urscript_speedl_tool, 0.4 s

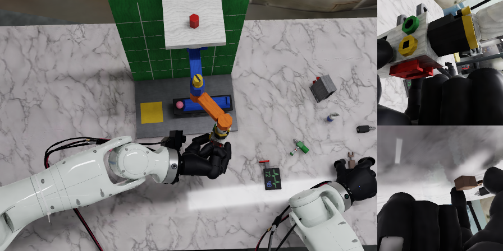R 463 1110 225, 4 66 75, -100 1 4, 33, tips -20 -134 199, -7 -172 193, -30 -137 94, -13 -136 82, 2 -128 80. L 72 948 249, 32 46 83, 93 1 -37, 33, tips -36 144 188, -25 178 183, -29 139 86, -18 136 76, 1 130 70. Camera 1124, 0 96 29, 100 0 0

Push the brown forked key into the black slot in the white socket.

speedl(in_tool([-0.003, 0.000, 0.002, 0.00, 0.00, 0.01]), a=5) # right
rq_move(255) # right
set_thumb([0.022, -0.028, -0.015]) # right
set_index([0.020, 0.044, -0.031]) # right
set_middle([0.000, 0.000, 0.000]) # right
set_ring([0.000, 0.000, 0.000]) # right
set_little([0.000, 0.000, 0.000]) # right
speedl(in_tool([0.027, 0.042, 0.051, 0.00, 0.00, 0.00]), a=5) # left
rq_move(255) # left
set_thumb([0.000, 0.000, 0.000]) # left
set_index([0.000, 0.000, 0.000]) # left
set_middle([0.000, 0.000, 0.000]) # left
set_ring([0.000, 0.000, 0.000]) # left
set_little([0.000, 0.000, 0.000]) # left
